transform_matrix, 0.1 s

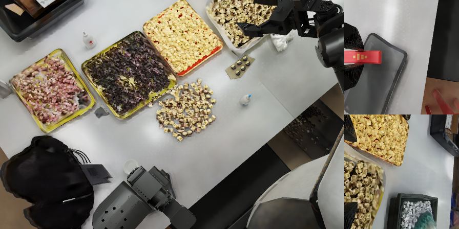R 480 -335 126, 78 23 -59, 27 -96 -2, 92. L 246 201 64, -1 0 -100, -13 99 0, 21. Camera 228 150 961, 16 -13 -98, -63 -78 0
right matrix: 0.568 0.273 0.777 0.480 0.148 -0.962 0.230 -0.335 0.810 -0.016 -0.586 0.126; gripper: 0.092
left matrix: -0.992 -0.129 -0.007 0.246 -0.129 0.992 -0.001 0.201 0.007 0.000 -1.000 0.064; gripper: 0.021

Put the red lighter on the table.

right matrix: 0.572 0.288 0.768 0.478 0.169 -0.958 0.233 -0.333 0.803 -0.004 -0.597 0.125
left matrix: -0.993 -0.121 -0.008 0.251 -0.121 0.993 0.000 0.196 0.008 0.001 -1.000 0.064; gripper: 0.010
